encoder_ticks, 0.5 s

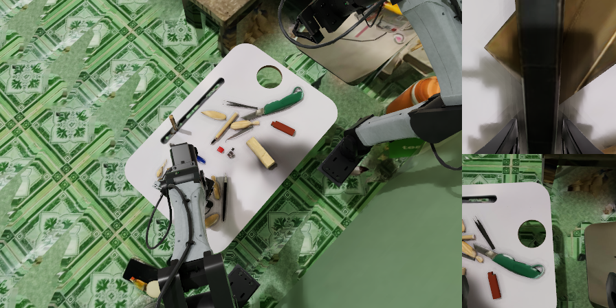R joints -13 77 99 -84 -7 -12, 275 -323 307, 49 1 -87, 0 -100 -1, 98. L joints -34 100 59 -50 0 -51, 233 120 14, -3 2 -100, 29 -96 -2, 33. Camera 104 130 878, 17 -19 -97, -75 -67 0
1897,2921,3175,1095,1966,1914,98,1656,3183,2714,1477,2049,1464,33

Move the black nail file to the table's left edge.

1897,2921,3175,1095,1966,1914,98,1656,3183,2714,1477,2049,1464,20
